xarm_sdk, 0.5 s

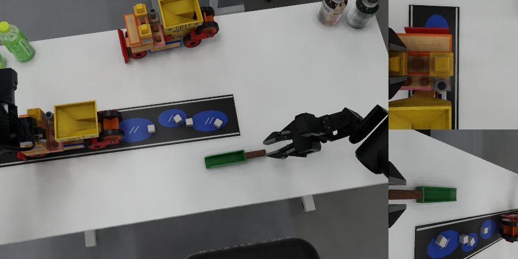R 395 -192 58, 0 78 -63, 100 1 1, 26. L 491 386 143, 18 -1 -98, -2 -100 1, 31. Camera 140 51 1113, 30 -5 -95, -16 -99 0
right.set_servo_cartesian([395.0, -192.1, 57.7, 178.7, -51.1, 91.4])
right.set_gripper_position(206)
left.set_servo_cartesian([491.1, 385.8, 143.4, 179.7, -10.1, -1.3])
left.set_gripper_position(248)

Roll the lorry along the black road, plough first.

right.set_servo_cartesian([395.0, -192.1, 57.6, 178.7, -51.0, 91.4])
right.set_gripper_position(211)
left.set_servo_cartesian([491.3, 402.5, 143.4, 179.8, -10.1, -1.0])
left.set_gripper_position(210)
